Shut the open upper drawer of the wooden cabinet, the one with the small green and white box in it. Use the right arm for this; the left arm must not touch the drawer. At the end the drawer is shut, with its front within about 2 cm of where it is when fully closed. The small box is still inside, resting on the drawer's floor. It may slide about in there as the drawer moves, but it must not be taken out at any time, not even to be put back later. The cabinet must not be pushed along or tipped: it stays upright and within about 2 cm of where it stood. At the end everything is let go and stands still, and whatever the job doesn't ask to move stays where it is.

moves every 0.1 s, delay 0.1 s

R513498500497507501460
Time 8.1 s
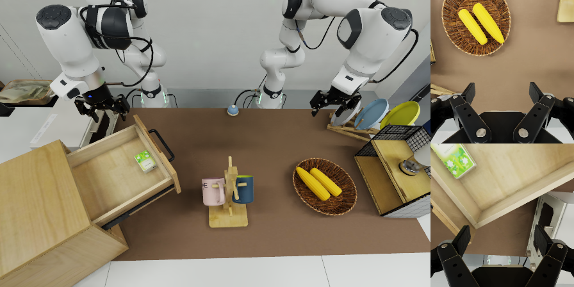C554 R414641374498600503401499490088e408591488 L603641384497600503400497498087e601591499

R526496500495515502460
R540494501493519503460
R547492503492520504460
R541492505493518504460
R538492505492518505460
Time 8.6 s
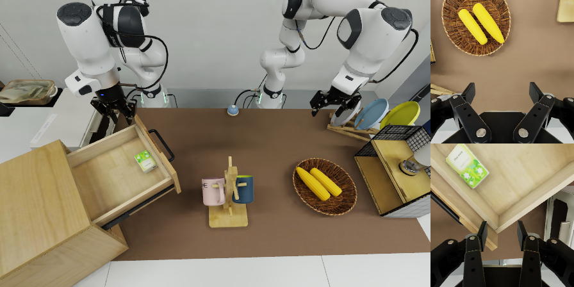C554 R429640373497600497401497512023e410591490 L603641384497600503400497498087e601591499

R537494504492519505470
R533495503493517505485
R536498503493518504495
R538499501492519504500
R534500500493517504500
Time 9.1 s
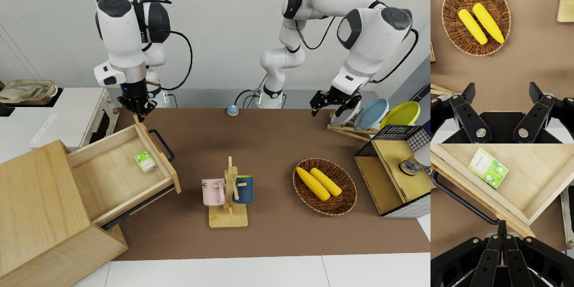C554 R444639374492599491406495534000e414591491 L603641384497600503400497498087e601591499

R536504499493517504500
R538509497492518504500
R534511495493517504500
R532520494493518504500
R529527492493519504500
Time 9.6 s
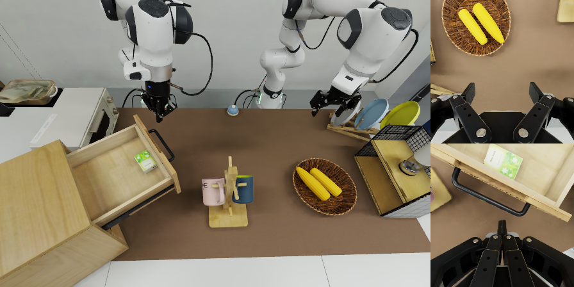C554 R458643375485598486415495553001e417592490 L603641384497600503400497498087e601591499

R523528491493517504500
R516532491493516504500
R510532492493515503500
R505530493494514503500
R502526495494512503500
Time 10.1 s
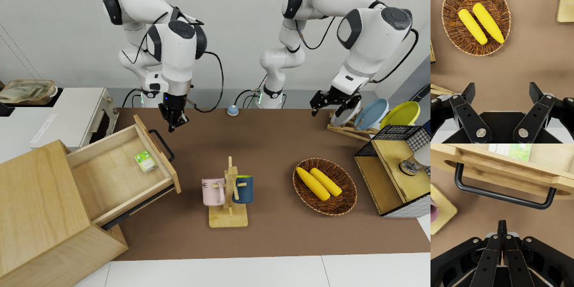C554 R464655373479596483427496569001e420593487 L603641384497600503400497498087e601591499

R500521496495511503500
R499517497495510502500
R499513497495509502500
R498511497495508502500
R498509498496507502500
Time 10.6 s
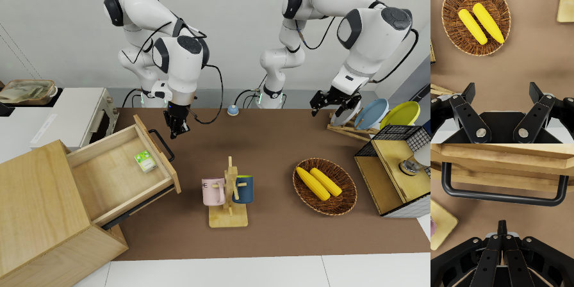C554 R464661372475595482436498577001e420594487 L603641384497600503400497498087e601591499

R498509498496507502500
R498509497496506502500
R498508497497505502500
R499506497497504502500
R499503497498503501500
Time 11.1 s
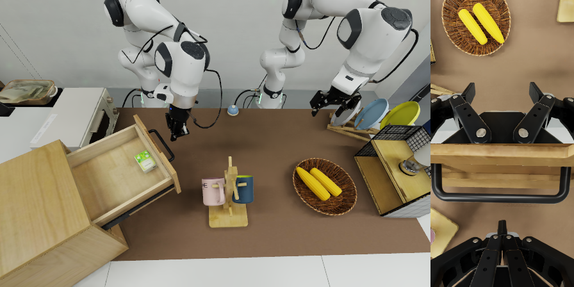C554 R464664372473595482441499581001e421594486 L603641384497600503400497498087e601591499

R499501497
R499500497
R499499497
R499499497
R499499497
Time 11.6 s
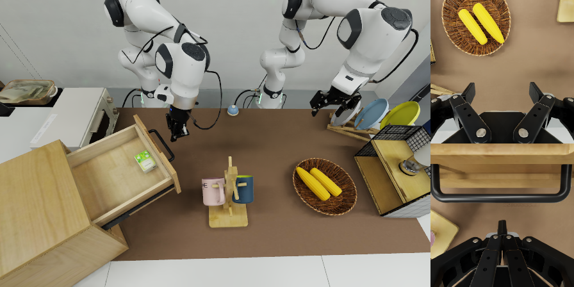C554 R464664372473595482442499581001e421594486 L603641384497600503400497498087e601591499

R499500497
R499500498
R500500498
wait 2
R492500493
R483500487
R472500480
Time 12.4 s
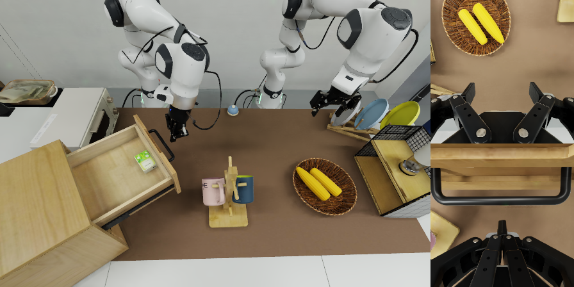C554 R461664370472594481443500582001e420594486 L603641384497600503400497498087e601591499

R465500474
R473500479
R471499476
R466498473
R467497474
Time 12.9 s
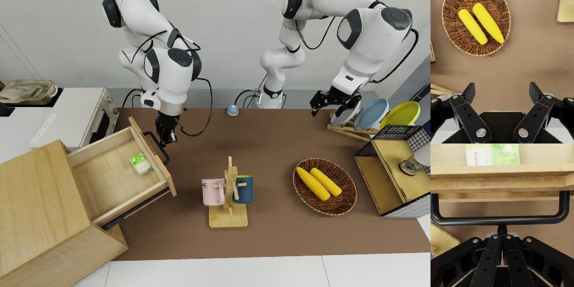C554 R453665364472594481443500582001e419595484 L603641384497600503400497498087e601591499

R462497470
R460497468
R464497471
R462497470
R461497469
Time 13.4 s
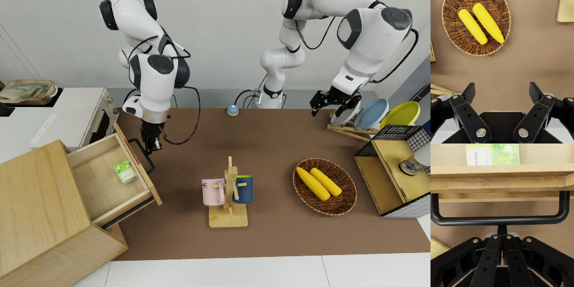C554 R440665355472594481443500582001e417597480 L603641384497600503400497498087e601591499

R465497472
R463497470
R461497468
R465497471
R462497469
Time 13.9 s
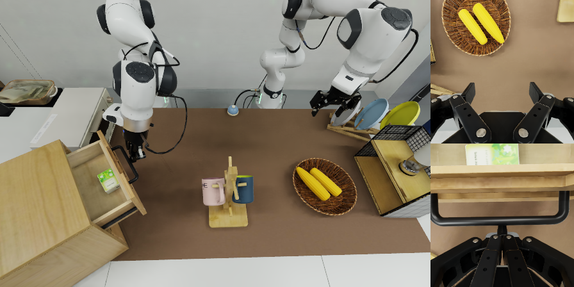C554 R427665346471594481443499582001e415600474 L603641384497600503400497498087e601591499

R462497469
R465497471
R468497473
R473497476
R477497480
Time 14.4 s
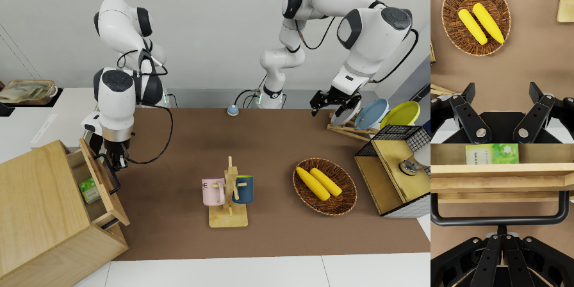C554 R416665338470593480443500582001e413603469 L603641384497600503400497498087e601591499

R481498483
R484497486
R487497488
R488497490
R489496491502498498500
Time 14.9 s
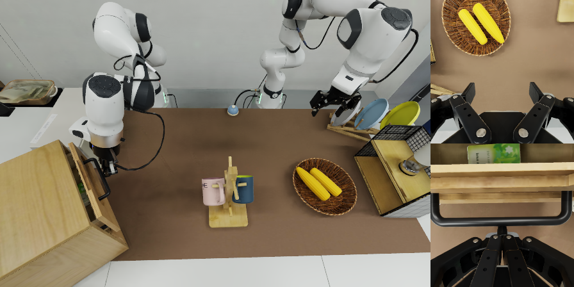C554 R411665333470593479443500582001e412606465 L603641384497600503400497498087e601591499

R489496492502498498500
R489496492
R491496494
R493496495
R495496497
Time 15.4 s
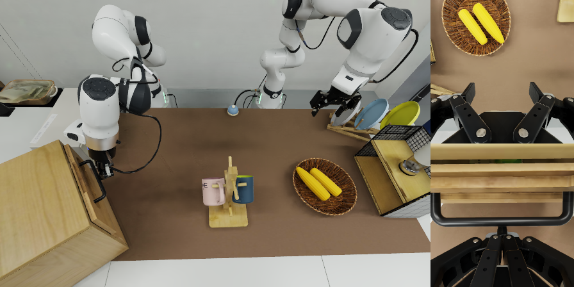C554 R409666332470593479442500582001e411608463 L603641384497600503400497498087e601591499

R495496498
R495496498
R495496498
R495496498
R495496498
R495496498
R494496497
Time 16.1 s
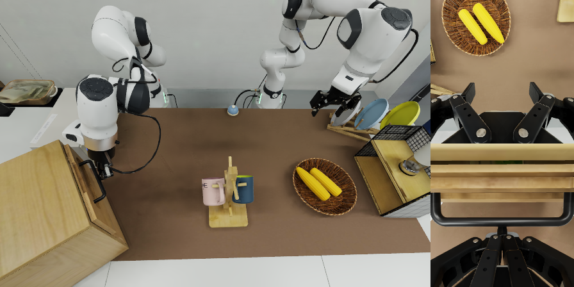C554 R409665332472594481442499581001e411608463 L603641384497600503400497498087e601591499

R494496497
R494496497
R494496497
R494496497
R494496497
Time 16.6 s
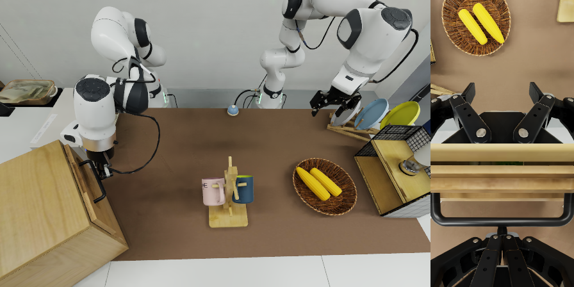C554 R409665332473595482441499581001e411609462 L603641384497600503400497498087e601591499

R506495505498500501540
R517493513498500501540
R528487521498500501540
R535484528499501501540
R538485533500501501540
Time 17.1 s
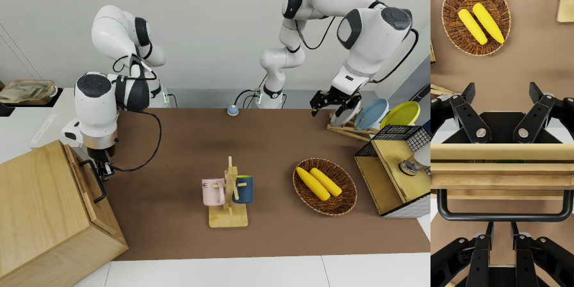C554 R414661333474594479441501580045e412607464 L603641384497600503400497498087e601591499

R530492531501502502540
R529483534501502502537
R530474536501502502525
R524479532501502502513
R518486526501502502500
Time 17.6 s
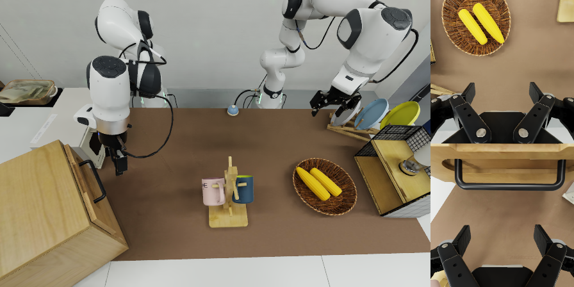C554 R422653339474594479440502580088e414604468 L603641384497600503400497498087e601591499

R511497519502502502500
R507505515502502502500
R506508513502502502500
R507507512501502502500
R507507512501502502500
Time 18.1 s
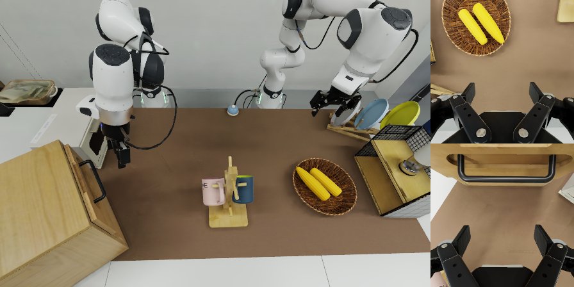C554 R423650341474594479440501580088e415603470 L603641384497600503400497498087e601591499

R507507512501502502500
R507507512501502502500
R507507512501502502500
R506506512
R505504511
R502501509
R500500506
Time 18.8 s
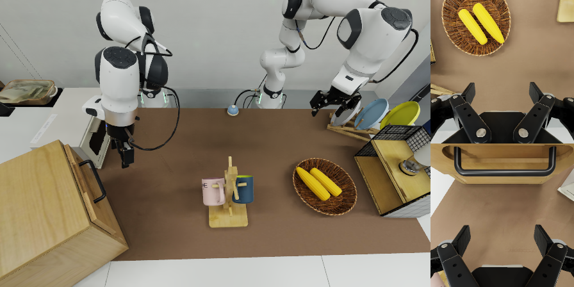C554 R425652342472594480441500581088e415602470 L603641384497600503400497498087e601591499

R499500505
R499501504
R499501504
R499501504
R499500504
R500500503
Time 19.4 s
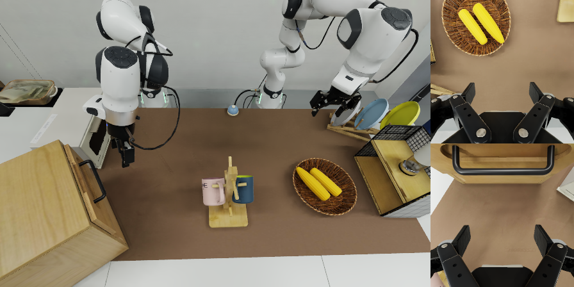C554 R425652343472594480442500581088e415602471 L603641384497600503400497498087e601591499

R500500503
R500500503
R500500502
R500500502
hold
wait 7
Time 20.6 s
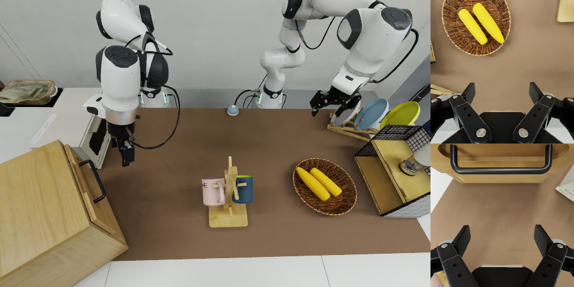C554 R425652344472594480442499581088e415601471 L603641384497600503400497498087e601591499

hold
hold
hold
hold
hold
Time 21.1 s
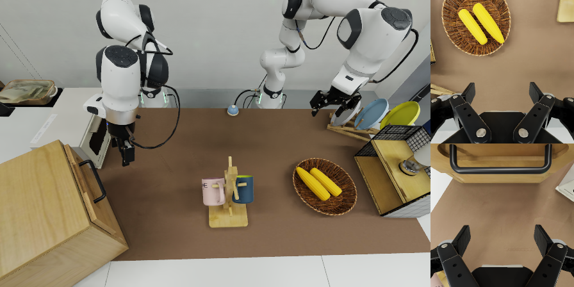C554 R425652344472594480442499581088e415601472 L603641384497600503400497498087e601591499

hold
hold
hold
hold
hold
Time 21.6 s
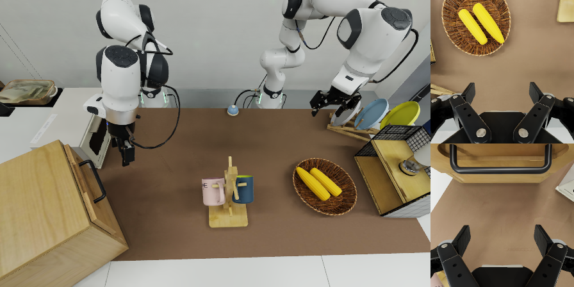C554 R425652344472594480442499581088e415601472 L603641384497600503400497498087e601591499

hold
hold
hold
hold
hold
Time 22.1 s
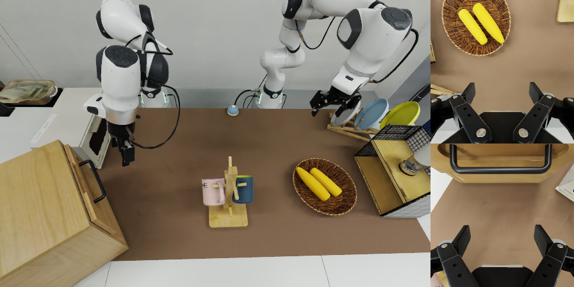C554 R425652344472594480442499581088e415601472 L603641384497600503400497498087e601591499

done
